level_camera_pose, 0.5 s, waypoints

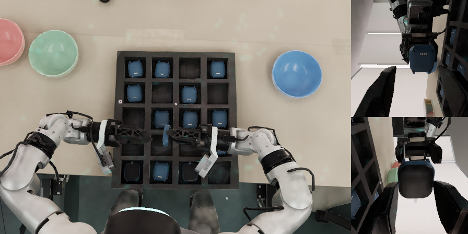R -7 859 153, -99 2 10, -2 -100 1, 37. L -64 850 147, 100 1 -9, -1 100 1, 48. Camera 987, 0 97 22, 100 0 0
R498715288401502510498400501037 L484712287600501491499600501048

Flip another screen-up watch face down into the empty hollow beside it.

R498713288400501510499400500025 L484712286600500491500600501048
